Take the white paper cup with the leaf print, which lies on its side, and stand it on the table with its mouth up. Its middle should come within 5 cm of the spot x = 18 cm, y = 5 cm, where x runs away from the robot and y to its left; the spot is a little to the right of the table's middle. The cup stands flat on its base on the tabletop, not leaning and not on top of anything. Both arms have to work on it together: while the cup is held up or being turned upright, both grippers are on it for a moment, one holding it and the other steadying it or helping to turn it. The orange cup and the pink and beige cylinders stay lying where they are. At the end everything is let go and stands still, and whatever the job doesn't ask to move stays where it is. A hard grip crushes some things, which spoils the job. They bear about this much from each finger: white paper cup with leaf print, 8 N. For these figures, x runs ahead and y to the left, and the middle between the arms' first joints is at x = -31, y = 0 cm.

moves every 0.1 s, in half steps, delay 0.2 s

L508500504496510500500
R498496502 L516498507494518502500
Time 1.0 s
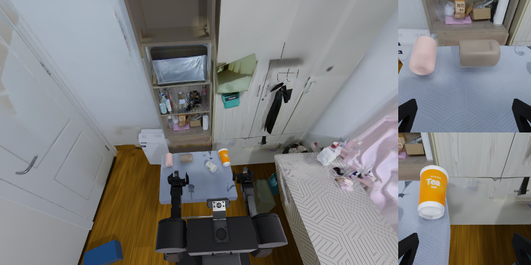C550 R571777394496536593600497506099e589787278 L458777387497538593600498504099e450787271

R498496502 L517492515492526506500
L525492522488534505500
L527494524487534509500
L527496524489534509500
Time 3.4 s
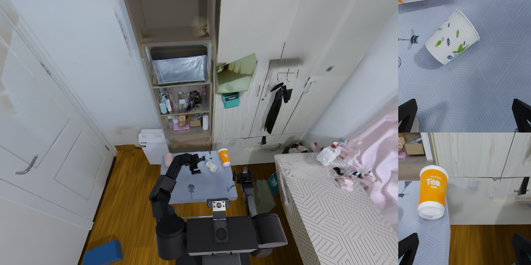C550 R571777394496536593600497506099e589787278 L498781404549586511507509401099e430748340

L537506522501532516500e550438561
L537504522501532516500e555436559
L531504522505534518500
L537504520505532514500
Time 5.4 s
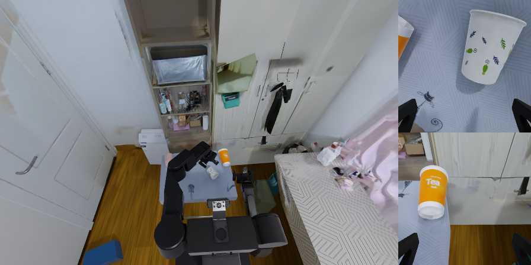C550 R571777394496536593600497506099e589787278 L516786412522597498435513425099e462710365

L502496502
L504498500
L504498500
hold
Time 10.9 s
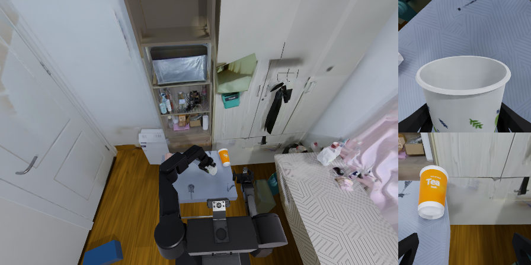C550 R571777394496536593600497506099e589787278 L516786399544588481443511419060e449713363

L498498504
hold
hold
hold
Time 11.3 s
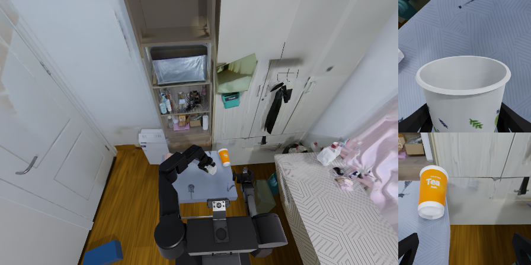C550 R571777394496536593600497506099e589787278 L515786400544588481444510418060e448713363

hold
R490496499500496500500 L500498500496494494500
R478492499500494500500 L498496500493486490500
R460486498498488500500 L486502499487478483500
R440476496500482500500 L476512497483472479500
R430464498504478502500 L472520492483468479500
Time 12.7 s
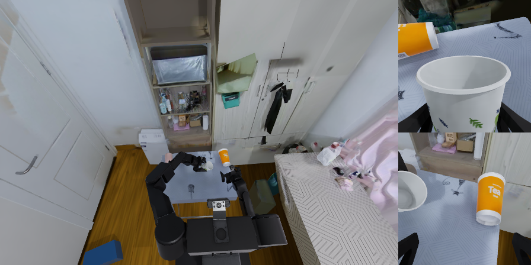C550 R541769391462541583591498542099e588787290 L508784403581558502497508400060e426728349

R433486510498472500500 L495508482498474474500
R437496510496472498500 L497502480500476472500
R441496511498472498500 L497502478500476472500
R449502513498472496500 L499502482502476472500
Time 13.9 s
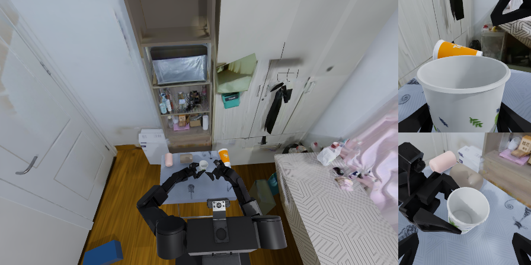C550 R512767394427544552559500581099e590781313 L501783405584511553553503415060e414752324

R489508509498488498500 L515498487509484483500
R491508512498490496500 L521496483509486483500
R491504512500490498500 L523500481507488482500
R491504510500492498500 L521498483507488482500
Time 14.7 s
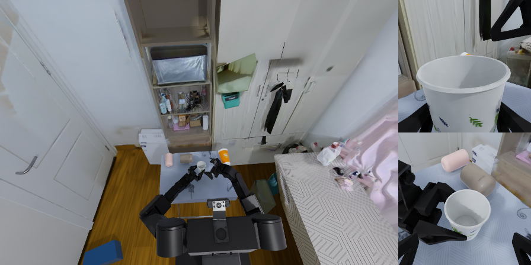C550 R509769396422546544549500587099e591778319 L500784404572494569570501428060e417761315

R500498504 L517498489
R502498506 L517498489
R502500504 L515500491
L510500493
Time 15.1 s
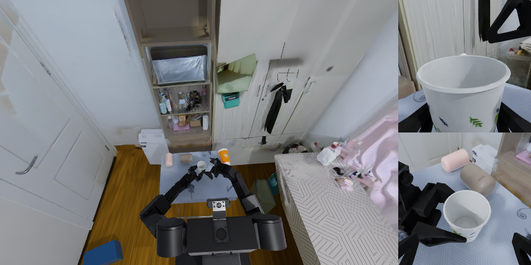C550 R509769396423546544549500587099e591778320 L501783403572493569569501428060e417762315

L504500498
hold
hold
R481508509
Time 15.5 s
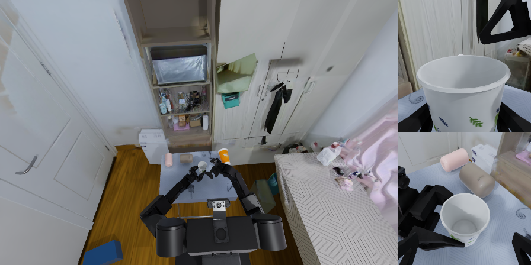C550 R509769396423546544549500587099e590778321 L502783402572492569569501427060e418762315

R467516518
R461518520
R465512510
R475512509498498500488
R479510511498498500488
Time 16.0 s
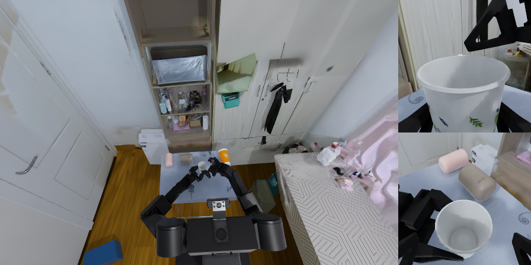C550 R504771399422546544549500587099e588777323 L502783402572492569569501427060e418762315

R479508511498500500494
R478506507
R478506503
R482506505
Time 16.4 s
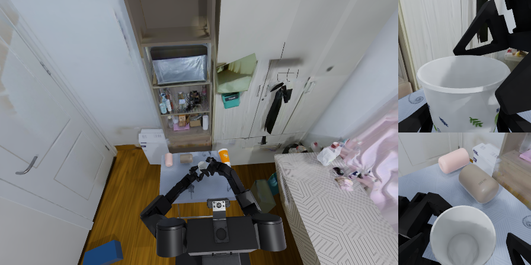C550 R501773401422546542548501588087e585777325 L502783402572492569569501427060e418762315

R486502505
R488502505500500500492
R488502503502500500492
R488500501502500500487
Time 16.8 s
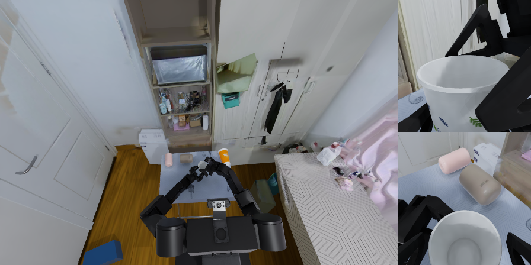C550 R499774402422546542548501588084e584777325 L502783402572492569569501427060e418762315

R490500497500500500492
R492498498
R492498498
R492498500
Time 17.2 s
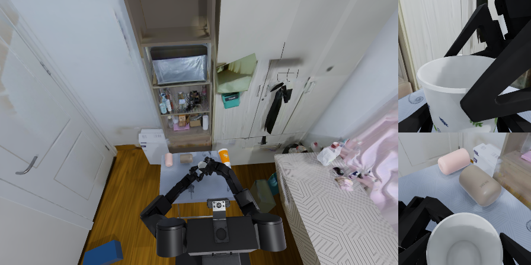C550 R498775402422546543548500588070e583776326 L502783402572492569569501427060e418762315

R494498500
R494498498500500502493
R498500500500500500493
hold
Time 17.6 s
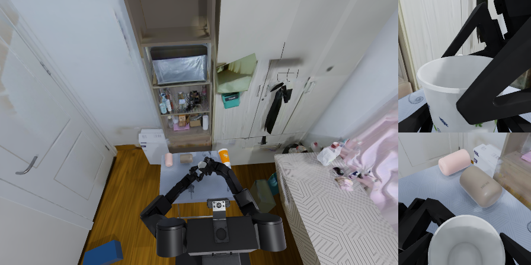C550 R498774402422546543548501587068e583777326 L503783402572492569569501427060e418762315

hold
hold
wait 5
L498500498500500500525
L498500498500502500525
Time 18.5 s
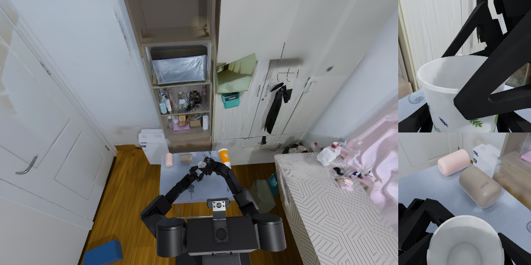C550 R498774402422546543549500587066e583777326 L502783402572492569569501427060e418762315

L479502481500500500526
R506502502 L456502463500500500512
R506508502 L441502444498500500511
R506512500 L427504444498498502506
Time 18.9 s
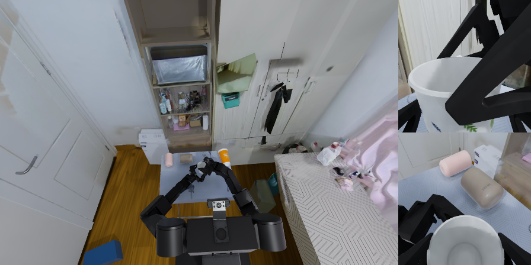C550 R497774402422546542548501588066e582777326 L502782399573491568568500427094e416762312

R506518500 L435494444
R506516498 L460492464
R506532498 L462486466
R506542496 L460478466
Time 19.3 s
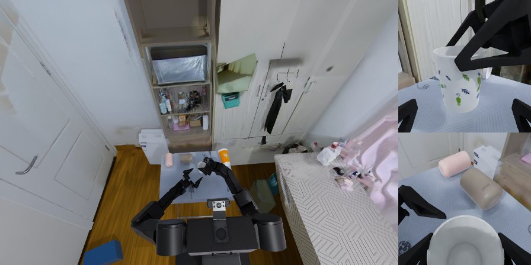C550 R497775403422545543548500588066e582777326 L490784390573493568569501427099e407758303

R508550496 L454482459
R508542494 L465490474
R507544490 L481488483
R507546490 L487486487
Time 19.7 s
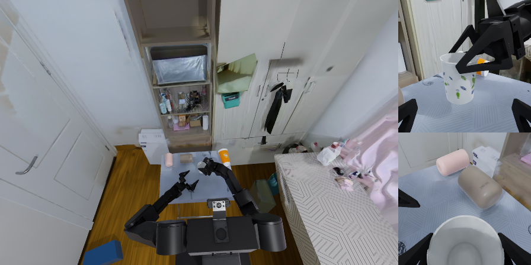C550 R497778404422544544548499588066e583777326 L484781384573492568569500427099e402755298

R507550488 L485488487
R509546488 L485492489
R509540488 L486492491
R507536490 L486494493
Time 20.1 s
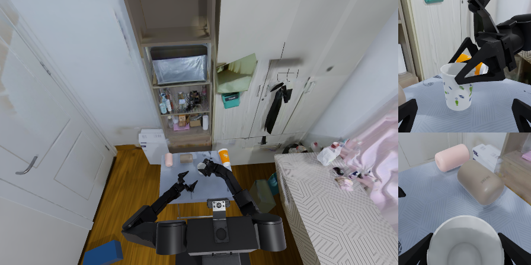C550 R496783404422544544548499588066e583777325 L483779383573492568568500427099e400754297

R507536490 L488496493
R507538488 L490498495
R509536488 L492498496
R509530488 L490498495
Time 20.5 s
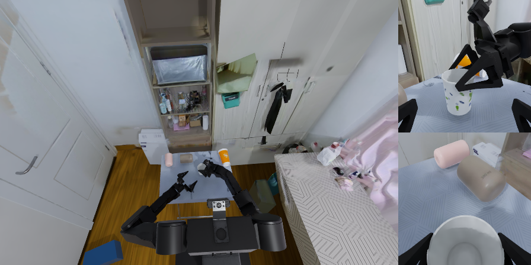C550 R496785404422544544548499588066e583777325 L483778382573491568568500427099e400753296

R509524490 L490498495
R507520490 L492500498
R507520490
R505516490
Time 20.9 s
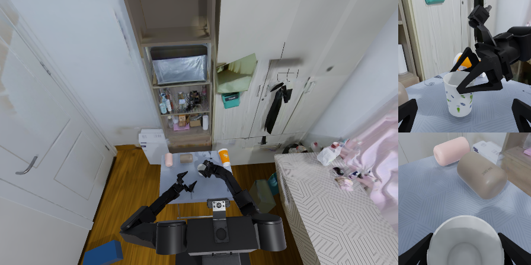C550 R497787404422545543548499588066e583777324 L482778382573492568568500427099e399752296

R502510494
hold
hold
hold
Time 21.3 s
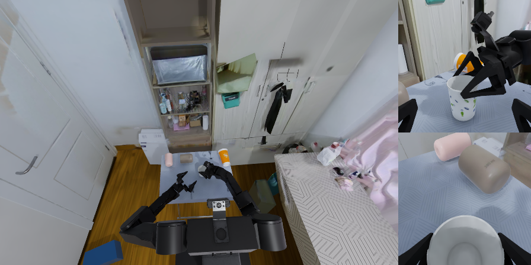C550 R497789403422546543548500588066e584778323 L482778382573492568569500427099e399752296

hold
R500506500
R500512500
R500512500498500500518
R502508498498500500518
R500504498500500500511
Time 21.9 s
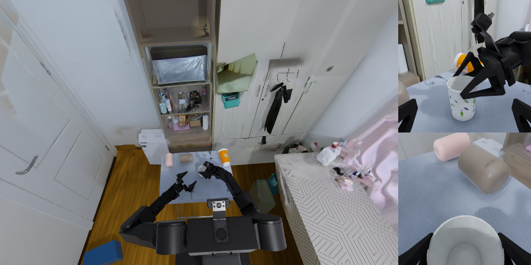C550 R497790403422546543548500588072e584778323 L482778382573492568569500427099e399752296

hold
hold
hold
R517488491
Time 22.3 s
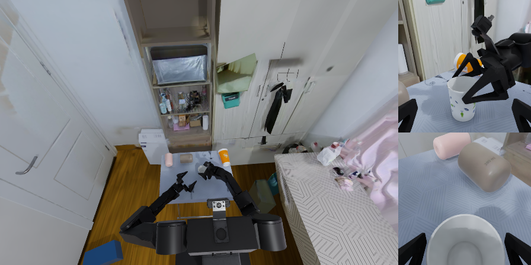C550 R497791403422546543548500588083e585778322 L482778382573492568569500427099e399752296

R531478482
R558450471502500502506
R572426466504500504506
R576416470508502504514
R570422472508502504511
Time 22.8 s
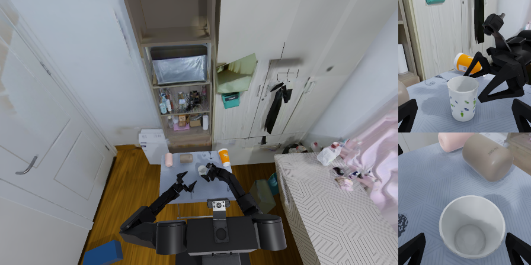C550 R506787396422548540547502588088e591779318 L482778382573492568569500427099e399752296

R543438479506502504507
R529452488506502502500
R510466495504500504500
R506478500
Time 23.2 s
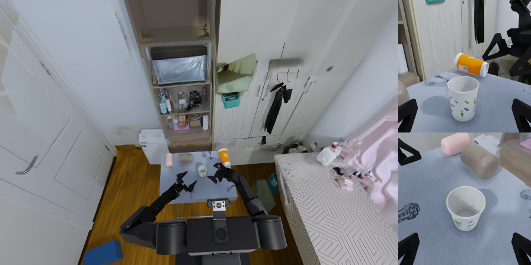C550 R516778392422548541548501588099e598778314 L482778382573492568569500427099e399752296

R504486502
R504486502
R504486502
R502490502
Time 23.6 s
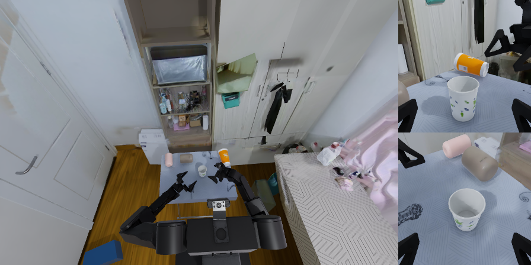C550 R517776391422547542548501588099e599778313 L482778382573492568569500427099e399752296

R500494500
R500496500
hold
hold
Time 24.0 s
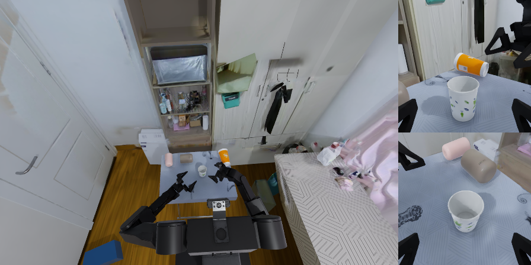C550 R517775391422546542548500588099e599778313 L482778382573492568569500427099e399752296

hold
hold
hold
hold
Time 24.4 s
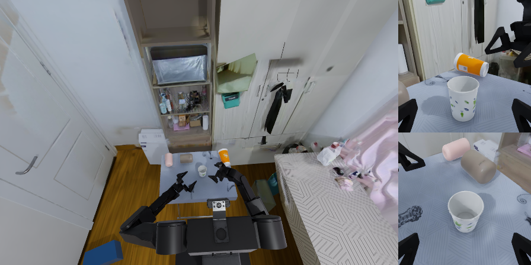C550 R517775391422546542548500588099e599778313 L482778382573492568569500427099e399752296

hold
hold
hold
hold
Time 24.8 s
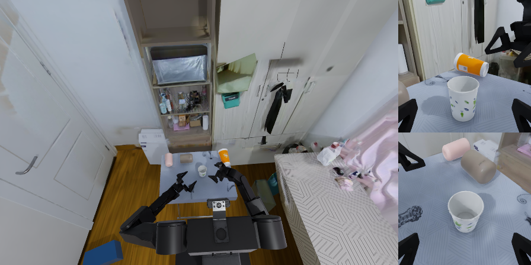C550 R517775391422546542548500588099e599778313 L482778382573492568569500427099e399752296

hold
hold
hold
hold
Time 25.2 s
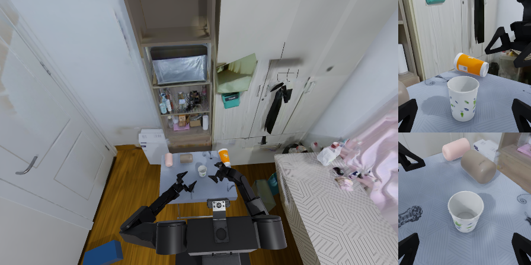C550 R517775391422546542548500588099e599778313 L482778382573492568569500427099e399752296

done
